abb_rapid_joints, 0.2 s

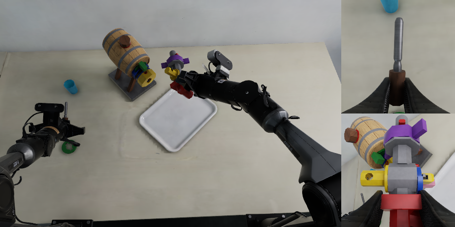R joints 22 96 -67 60 25 -11, 407 -57 241, 57 61 -55, 2 -68 -73, 42. L joints 9 96 -34 13 -4 -1, 354 353 80, 63 9 -77, -2 -99 -13, 16. Camera 2 -4 857, 44 -1 -90, -3 -100 0
T_ROB_R: MoveAbsJ [21.6,96.4,-67.0,59.9,25.3,-10.8], vmax, fine, tool0;
T_ROB_R: g_MoveTo 41.9;
T_ROB_L: MoveAbsJ [9.4,95.6,-33.8,12.8,-4.0,-1.0], vmax, fine, tool0;
T_ROB_L: g_MoveTo 16.4;

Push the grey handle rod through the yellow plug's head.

T_ROB_R: g_MoveTo 28.3;
T_ROB_L: MoveAbsJ [5.7,93.7,-33.4,19.2,-9.1,-4.6], vmax, fine, tool0;
T_ROB_L: g_MoveTo 1.4;
